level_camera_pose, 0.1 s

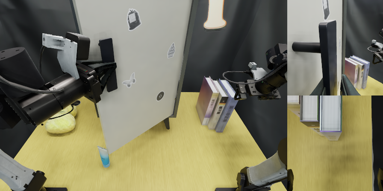R 441 412 521, -1 89 45, 100 1 1, 98. L -82 181 347, 62 -8 78, 78 -1 -62, 16. Camera 713, 1 62 79, 100 -1 0
R610603380499589545600501501098 L480545337562492578578499438016

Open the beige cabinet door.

L488547330562492578579501438014
